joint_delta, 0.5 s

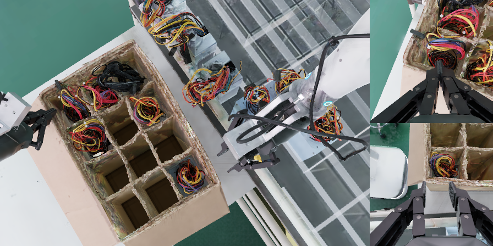R joints -18 54 -2 74 6 -70 -36, 302 -190 381, -9 56 -82, 99 11 -3, 34. L joints -100 60 51 -36 82 72 -18, 571 113 293, 30 -60 -74, -89 -45 0, 0. Camera 233 -63 1305, 19 -9 -98, -42 -91 0

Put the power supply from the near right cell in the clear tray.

R415485553528535566466499 L497502502506502503502501
